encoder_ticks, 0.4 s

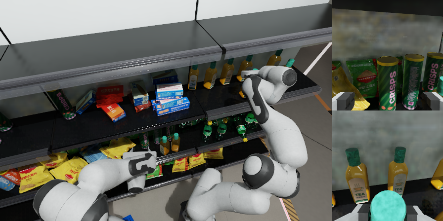R joints 42 -37 -73 -105 -15 147 21, 459 -716 616, 82 -19 -54, -22 -98 1, 33. L joints -27 -13 -14 -162 145 134 -120, 376 3 244, 93 -23 -27, -24 -97 0, 77. Camera -205 -1 1248, 63 -18 -75, -28 -96 -1
2525,1629,1214,848,1877,3726,2282,33,1744,1901,1890,204,3696,3572,685,77

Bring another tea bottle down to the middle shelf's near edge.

2533,1631,1226,888,1885,3685,2283,27,1744,1901,1890,204,3696,3573,684,78
